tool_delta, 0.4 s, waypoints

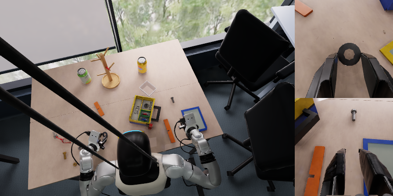R 177 941 352, -27 54 80, 95 1 32, 18. L -268 993 276, 32 58 75, 93 -5 -35, 30. Camera 1041, -2 89 46, 100 2 0

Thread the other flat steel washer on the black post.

R500500500499501501501 L585500583515510466470
